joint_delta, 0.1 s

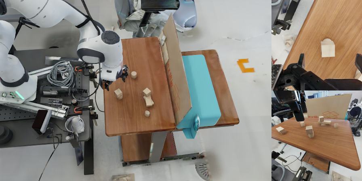R joints -11 7 4 -139 -2 146 54, 488 -66 112, 0 -1 -100, 87 50 0, 88. Camera 550 -757 1226, 3 51 -86, 100 -5 0

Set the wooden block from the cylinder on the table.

R492566501518499547454501
